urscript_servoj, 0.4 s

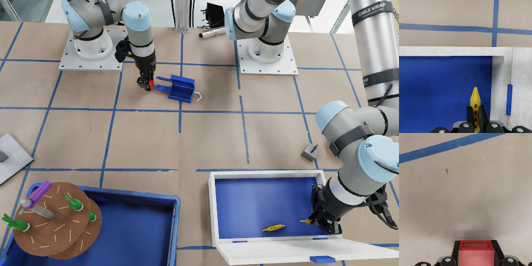R joints 116 -98 149 -142 -90 131, 202 -124 20, 0 0 -100, -97 26 0, 39. L joints -78 -123 -84 -52 87 -81, 737 371 101, 17 1 -99, 99 2 17, 10. Camera 878 10 813, -50 6 -86, 2 100 6
servoj([2.0312, -1.7151, 2.6076, -2.4732, -1.5696, 2.2828]) # right
rq_move(143) # right
servoj([-1.3689, -2.1440, -1.4736, -0.9122, 1.5189, -1.4097]) # left
rq_move(226) # left

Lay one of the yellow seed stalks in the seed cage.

rq_move(255) # right
servoj([-1.3670, -2.0929, -1.4556, -0.9774, 1.5191, -1.4073]) # left
rq_move(255) # left
